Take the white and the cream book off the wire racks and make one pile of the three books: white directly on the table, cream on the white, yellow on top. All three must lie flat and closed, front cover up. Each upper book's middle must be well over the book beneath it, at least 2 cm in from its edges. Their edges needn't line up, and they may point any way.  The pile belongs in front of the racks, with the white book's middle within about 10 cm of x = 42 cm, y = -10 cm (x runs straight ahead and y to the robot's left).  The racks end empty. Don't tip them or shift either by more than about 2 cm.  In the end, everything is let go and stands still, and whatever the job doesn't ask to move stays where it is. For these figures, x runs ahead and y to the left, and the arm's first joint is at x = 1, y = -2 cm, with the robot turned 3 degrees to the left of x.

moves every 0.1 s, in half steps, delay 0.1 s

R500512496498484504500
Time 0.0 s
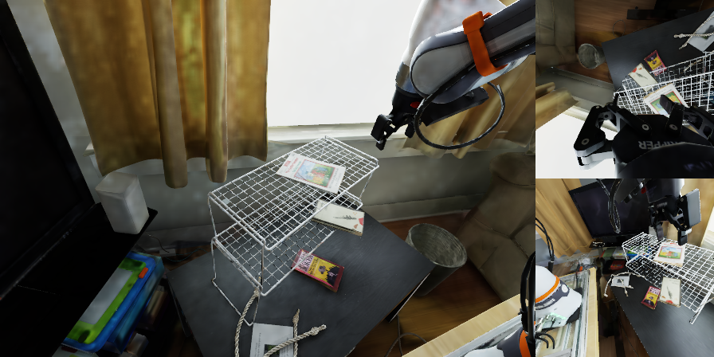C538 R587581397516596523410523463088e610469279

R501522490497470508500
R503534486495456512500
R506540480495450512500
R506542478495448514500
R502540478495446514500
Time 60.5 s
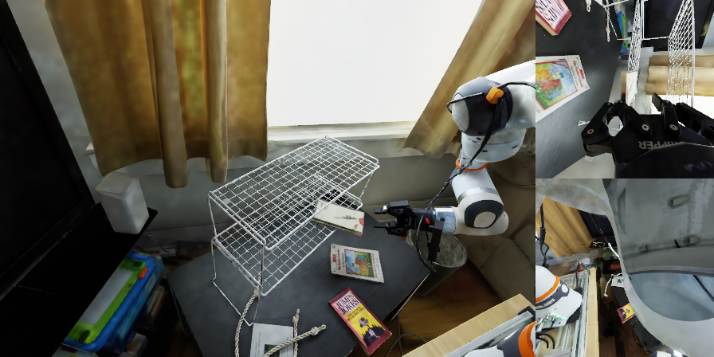C538 R600658405407526527476403509060e615534360

R491554511515510533500
R479534516512504523500
R468516519511500513500
R462502523509498507493
R458496523508498503493
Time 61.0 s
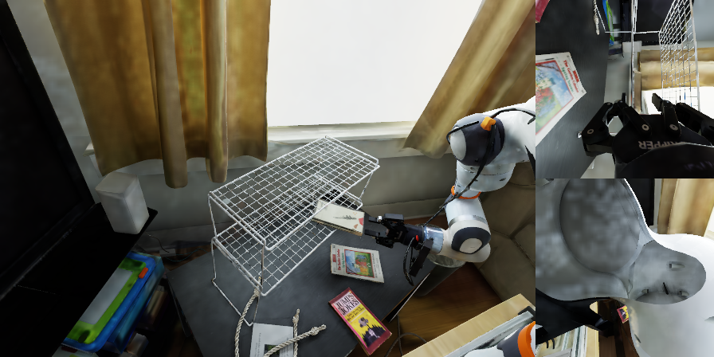C538 R597666406406508533494400505060e623550361

R458496519506498502491
R459500515
R471502510
R486506505502500496460
R498508502500500496460
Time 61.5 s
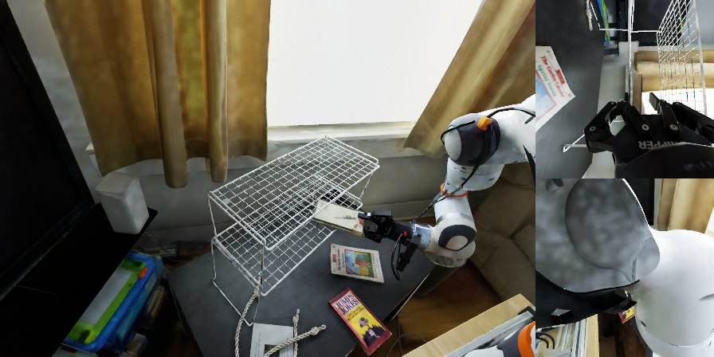C538 R589665409405503532497400502048e621551362

R504508500500502496460
R504508500500502496464
R504506500500502496474
R504504500500500496483
R504504500500500496483
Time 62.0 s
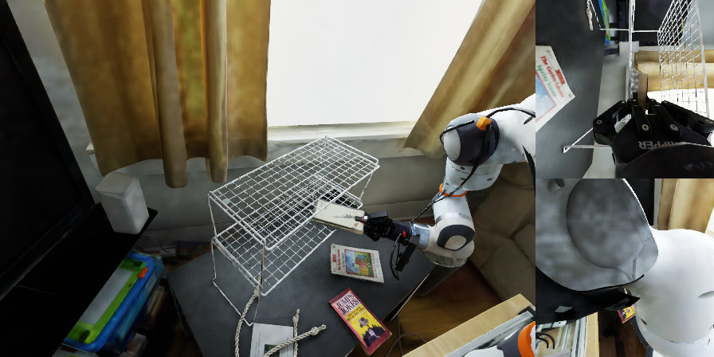C538 R589665410406504532496400502017e620551362

R504504500500500496483
R502504500
hold
hold
hold
R500484498502500502490
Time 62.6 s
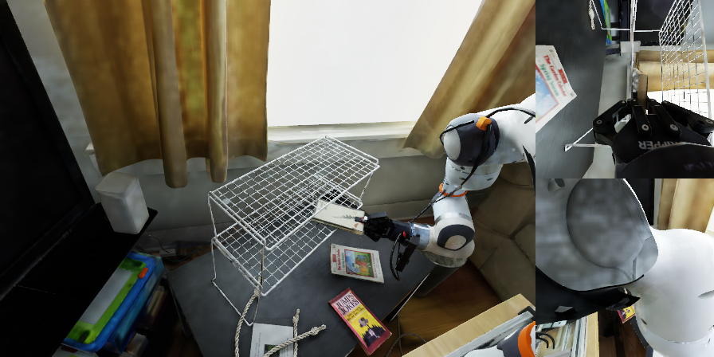C538 R589666410406505533495400502017e620550362

R500470498
R500456498501500506490
R500442496503500508490
R499446494501500508490
R497454490501498508490
R495462488501498508490
R493468485501498508490
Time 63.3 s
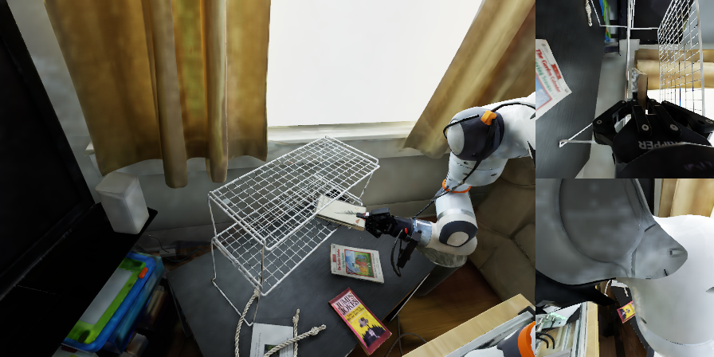C538 R590662411406505534495400501017e621548362

R493472485499498508490
R493472485499498508490
R493472487501498508490
R497478492501498506490
R498486496
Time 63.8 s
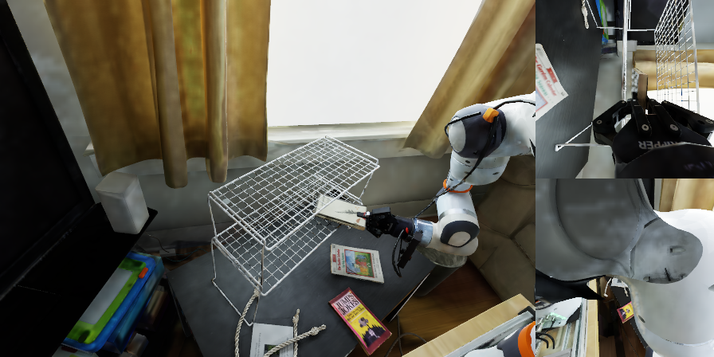C538 R589660410406503533497400501017e621546362

R500494498
R502500500
hold
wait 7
R518502477500494500490
R538502453500488500490
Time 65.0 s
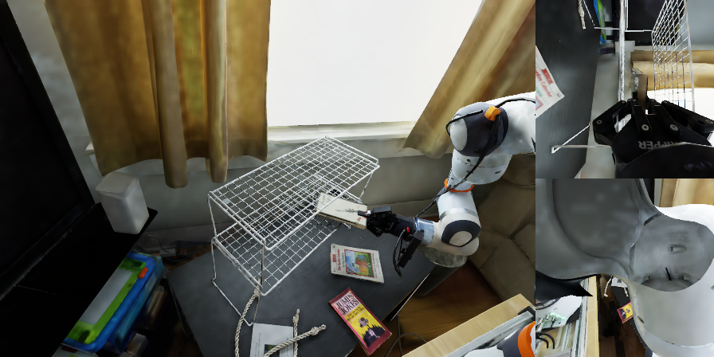C538 R589658409406502533498400501017e621546362

R547500446500486500490
R557500439500486500490
R558500433500484500490
R549502440500484500490
R549504438500484500490
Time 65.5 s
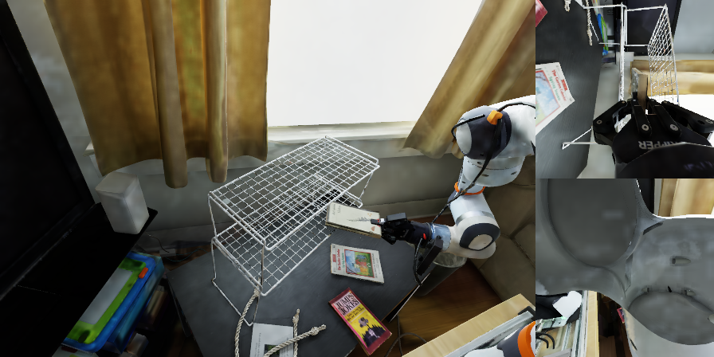C538 R598657398403502524498400501017e625546361

R550504436500482502490
R545504444500482502490
R551506442502482500490
R555510438502480498490
R549510448502482498490
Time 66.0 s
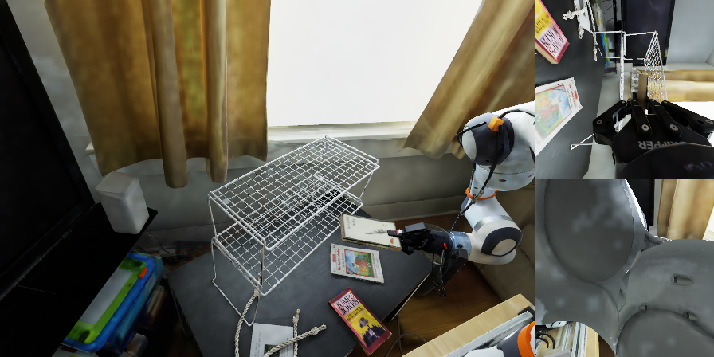C538 R608656384401502513498400501017e629549360

R545538464499486490490
R540564477500488482490
R527560488499490484490
R518578505498492478490
R510590521498494474490
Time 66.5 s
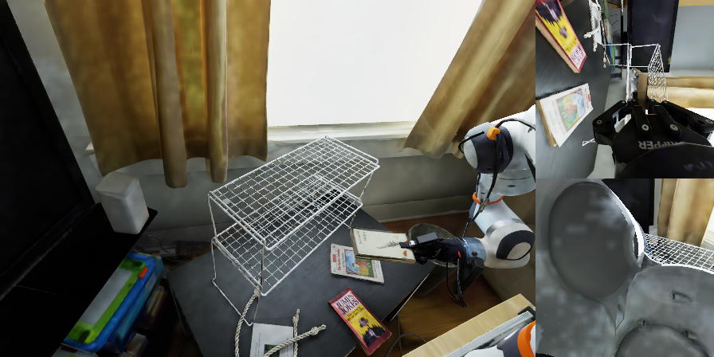C538 R616663378401509508491400501017e631552360

R507596531498496472490
R498596552496502474490
R488594567496506476490
R484588573494508479490
R482586577494510481490e492534499
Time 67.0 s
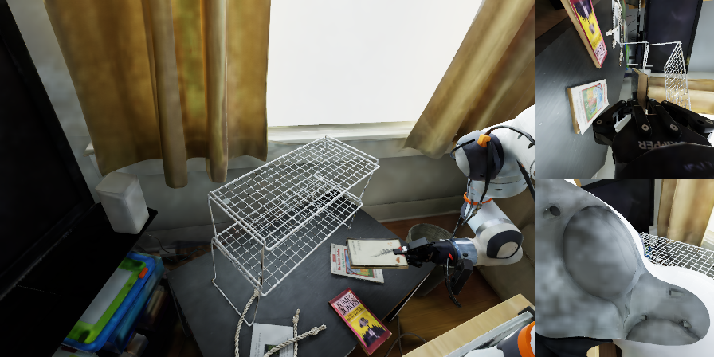C538 R616677384403523509476403501017e628557360

R484584577493512483490e498536496
R488570567495512488490
R495564558495512492490
R500562548495512494490
R503554540496510496490
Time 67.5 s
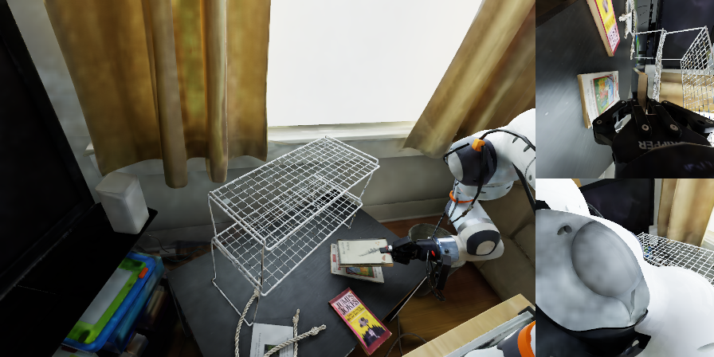C538 R613687393406531511469405503017e627561360

R501552532496508496490
R502550528496508498490e525534488
R500546526496508498490e527532488
R500536522496506500490
R503530516496504500490
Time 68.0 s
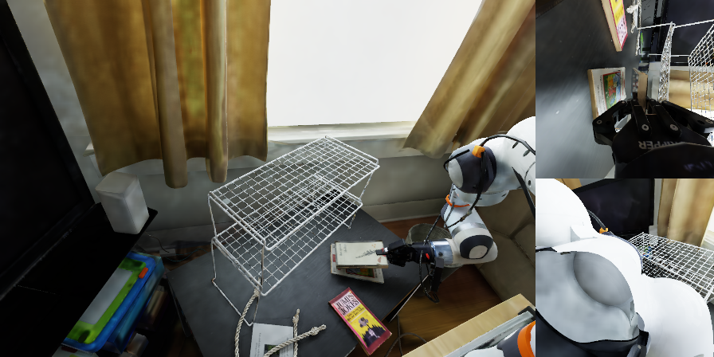C538 R613694395406532514469405503017e629565359

R503530514
R501534514494502498490
R499536514494502498490
R499534512494502498490e523522490
R499528512e523516490
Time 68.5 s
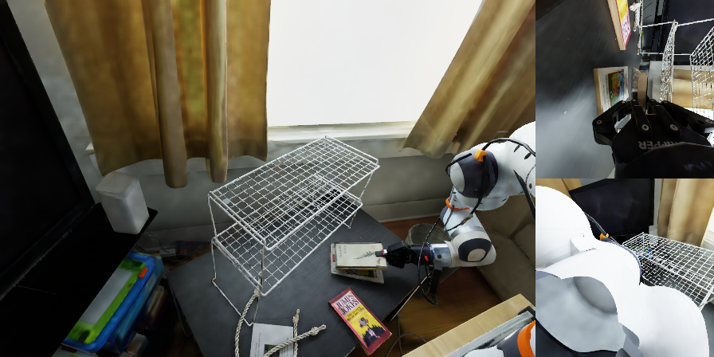C538 R613696395406532514468405503017e631568358

R501520514
R503514514
R501512514
R499514512
R497512510
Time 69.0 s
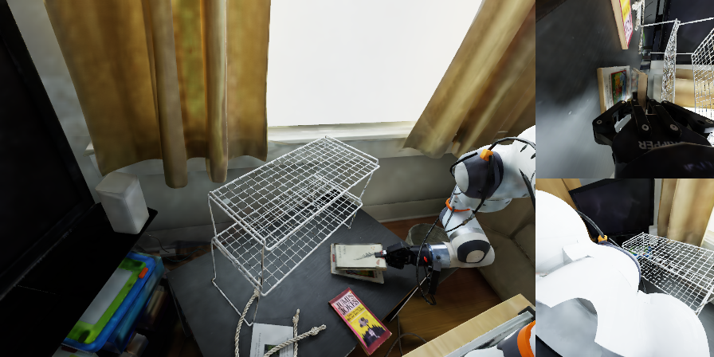C538 R613698396406532515468405504017e633569357

R498510506
R500506502
hold
hold
hold
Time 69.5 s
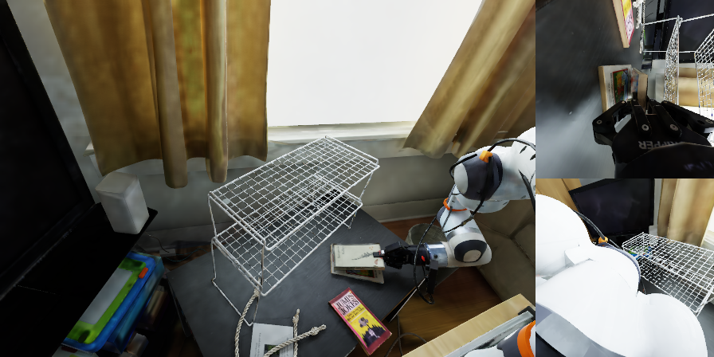C538 R613700397407533515468406506017e633570357

hold
hold
hold
hold
R498498500500500500528
R498498500500500500528
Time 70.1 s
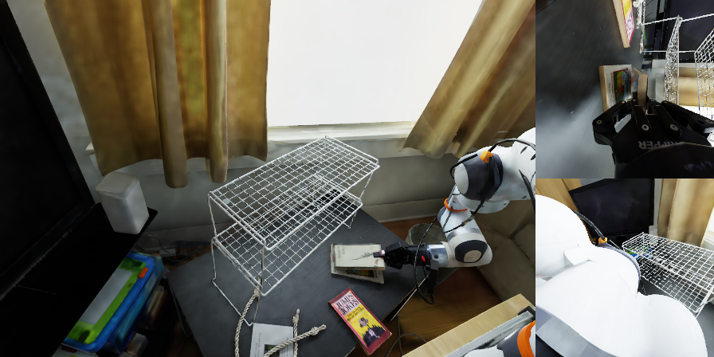C538 R613699397407533515468406506017e634570357

R498498500500500500528
R500498498500500500519
R500498498500500500509
hold
hold
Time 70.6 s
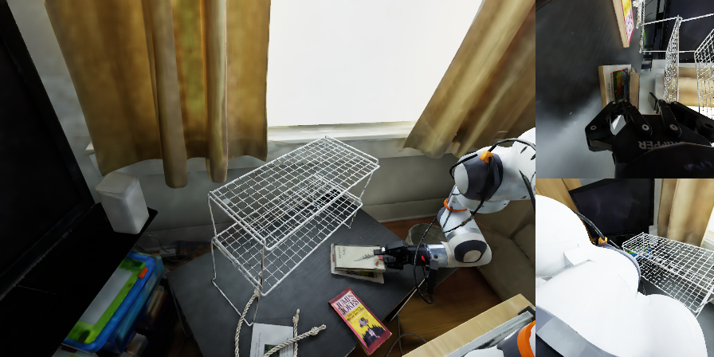C538 R613699397407533515468405506046e633570357

hold
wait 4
R496510500497500486515
R490522501497498470515
R492528499495498463522
R492524501495500463511
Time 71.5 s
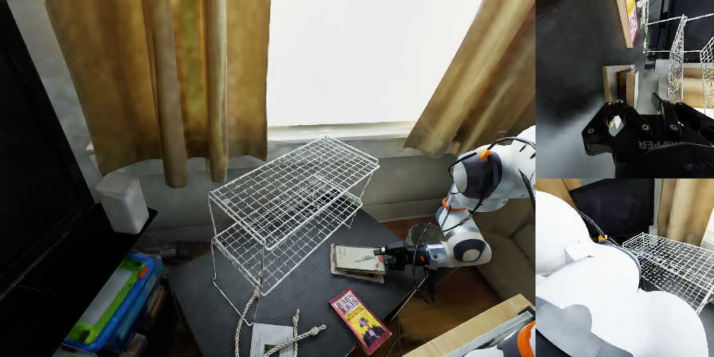C538 R613702397409538514462408507059e632568358

R510514499498502472509
R529508494500502482500
R545500492501504490500e514480499
R555496495502506494500e528486496
R547476494502504496500
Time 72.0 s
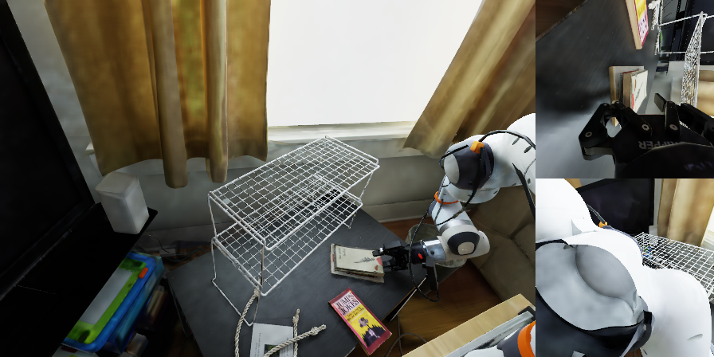C538 R616704396414550511451414509069e627563360

R537454495
R516434479504494498500
R497422462504488502500
R481426436504480504500
R473438417503476506500
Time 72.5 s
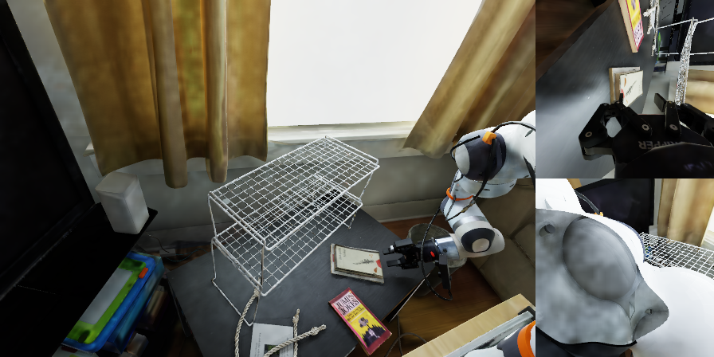C538 R620695392413549509451413507069e629557360

R467450409503472506500
R468456405503472508500
R468460405503470508500
R472460407503470508500
R478466408503470508500
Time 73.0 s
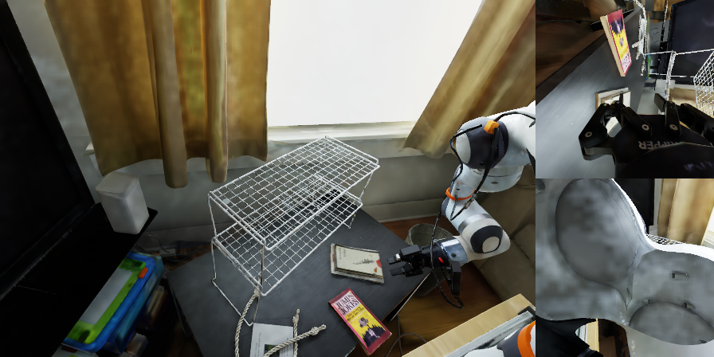C538 R614688374410543493456410500069e626551361

R484474406503472508500
R489480413505474506500
R497496413503476508495
R503508414503476508495
R509516416503476508500
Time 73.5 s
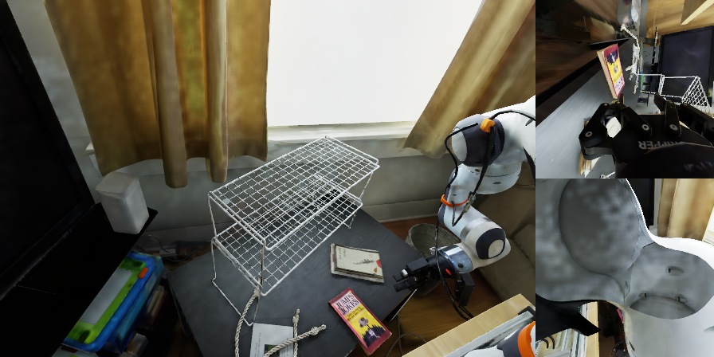C538 R612685357410538478462408494064e624551361

R511518439503482506500
R512524449503486506500
R514524457503486506500
R515524461504486504500
R515524467504488504500
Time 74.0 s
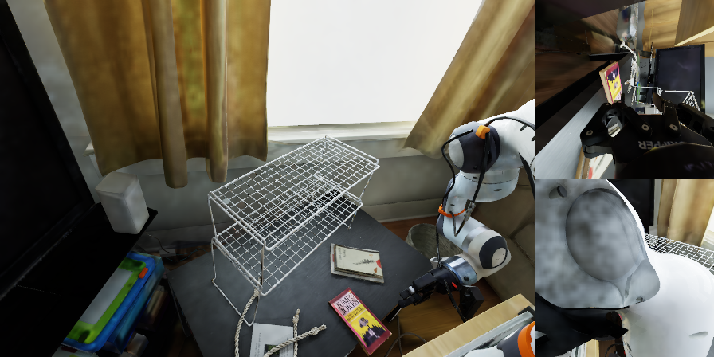C538 R612687346411535469466406491064e624554361

R516524475504490504500
R516522481504490504500
R515522483502492504500
R515520485502492504500e516524495
R515520485504492504500e521522494
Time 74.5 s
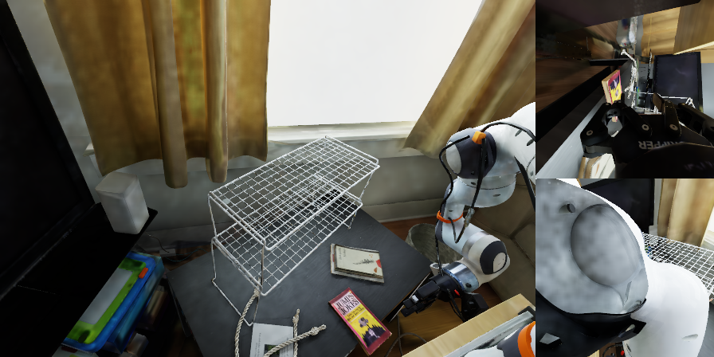C538 R613689341412533465468406490064e624557361

R513520489504494504500
R510520497506496502500
R508520501506498502500
R506518504506498501500
R505518506
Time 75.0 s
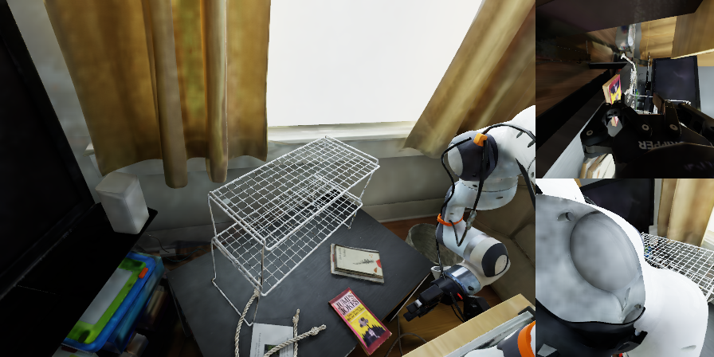C538 R614689339413532463470405490064e626558361

R505518506
R505518506
R506516504
R504514502
R502508500
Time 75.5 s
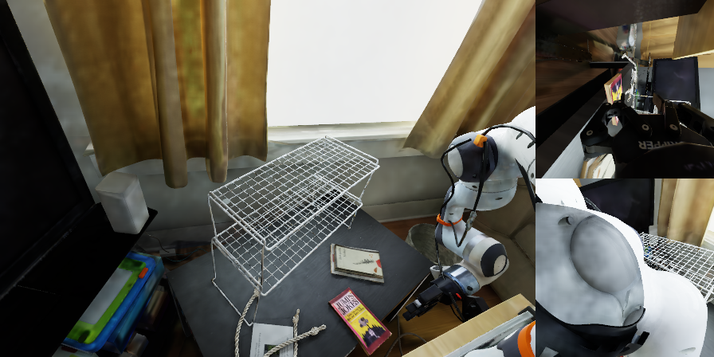C538 R615691340413533463470405488064e626559361

R502504500
hold
hold
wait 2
R498524498
R498550498498500502500
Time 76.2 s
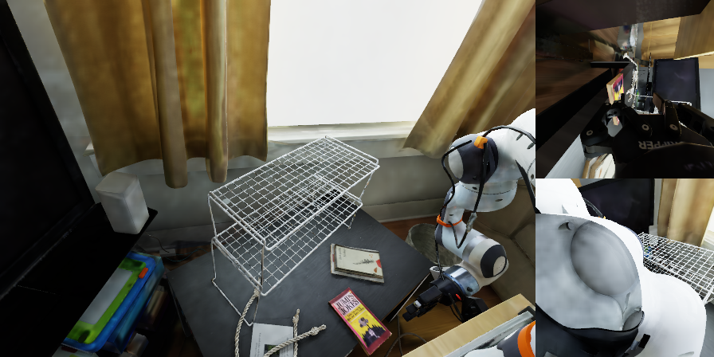C538 R615692340413533463470406487064e627561360

R498574498
R498590498
R498594498496504502500e543588469
R496592500496504502500e545586466
R488570499494504501500
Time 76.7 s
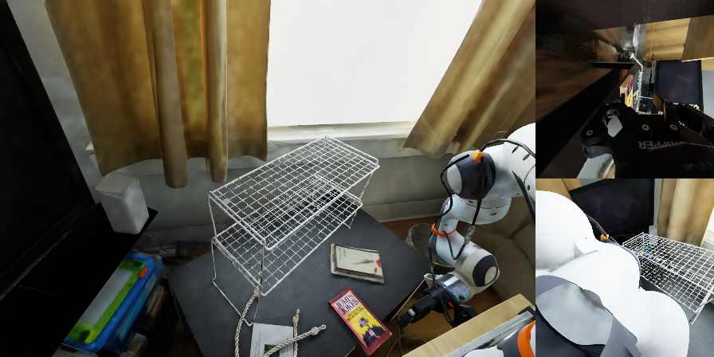C538 R614706339413532463471405486064e630571357

R482550497494504501500
R473530492494502499500
R465518489e504508496
R459510487494500498500e502496500
R459504485494502499500
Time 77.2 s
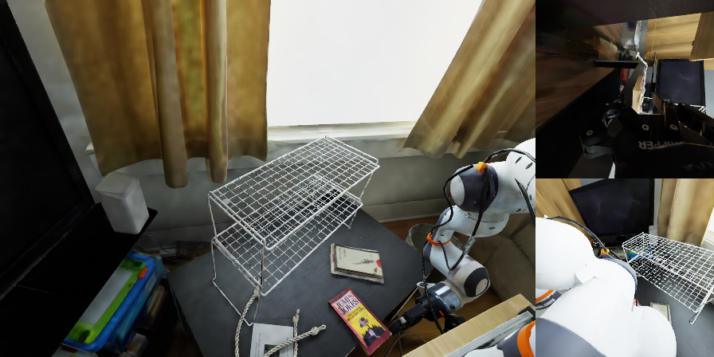C538 R610712338412531464472405486064e634577355

R459498481494502499500
R460494477492502497500
R472486480492502497483
R481478482494502498483e505470508
R491472487494502498474e509464509
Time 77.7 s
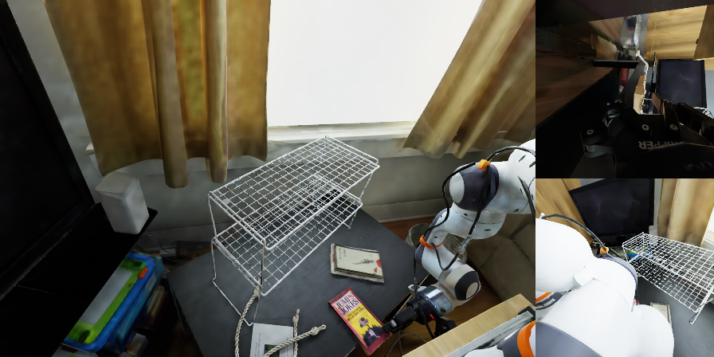C538 R604714336412530464473405486056e633577355

R497464492494502498484
R498466496494504498460
R499472494494504498460
R497476494494504498469
R495480492494502498479
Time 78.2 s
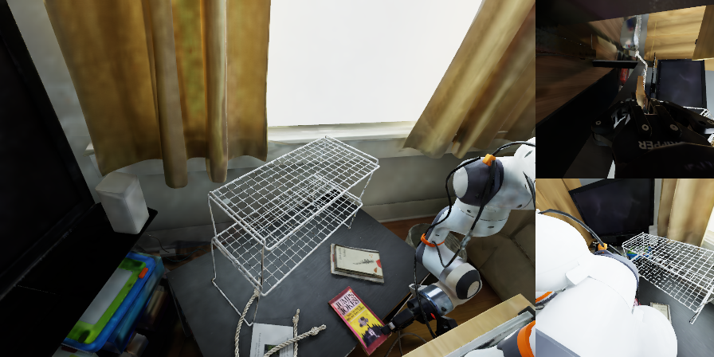C538 R604712336412531464473405486020e634575355

R495482492494502498481
R495486492494502498481
R497488494494502498482
R498494496
hold
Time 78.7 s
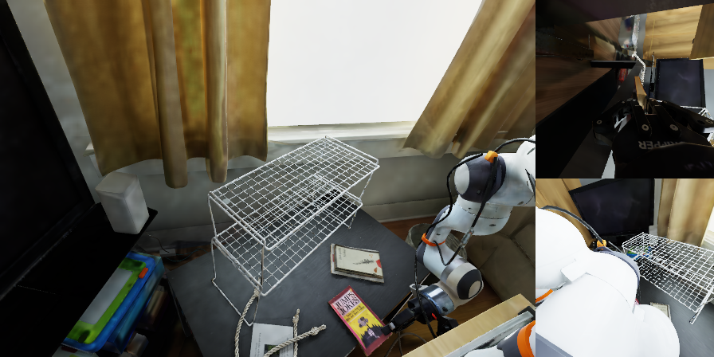C538 R603710334412530464473405488017e635573356

hold
hold
R502482502
R502464502498500502490
R502444500498500504490
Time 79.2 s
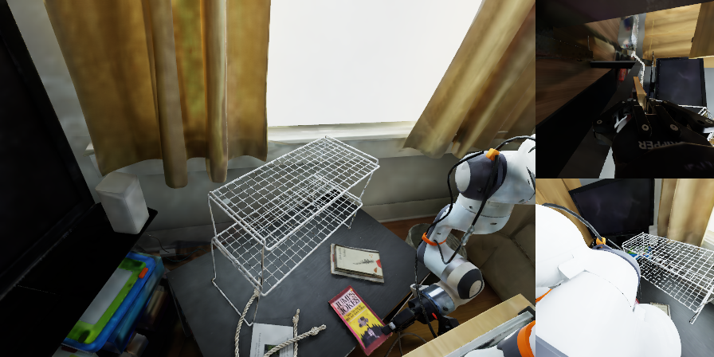C538 R603709334412530464472405489016e635571356

R502432500498500506490
R502422498499498508490e509442509
R500416496499498512490e509440507
R498432496499500510490
R496448498499502510490
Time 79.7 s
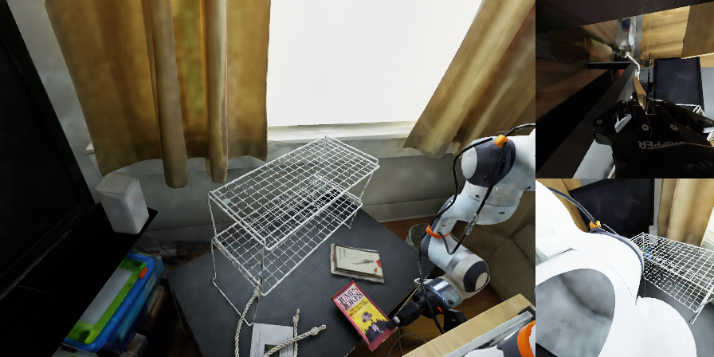C538 R603700335412530463472405490016e635564358

R494464498499502510490
R494474496499500510490
R496480498499500510490
R496480498501500510490
R498484500501500508490
